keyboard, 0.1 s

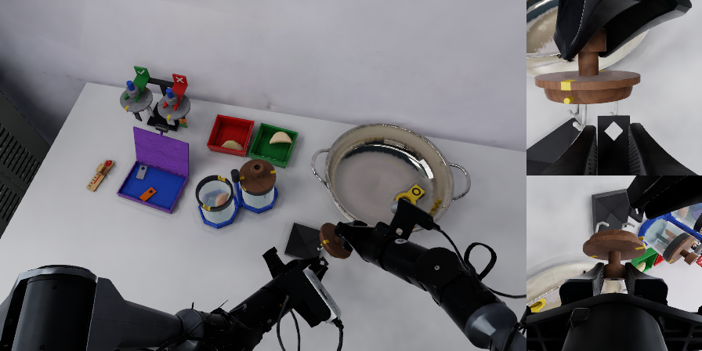R 158 682 250, -38 74 56, -81 -56 19, 26. L 98 692 186, 68 45 58, 57 17 -80, 17. Camera 796, 0 88 48, 100 0 0

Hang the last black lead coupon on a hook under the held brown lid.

R> x26 L> d1 f2 w1 i1 l1 x6
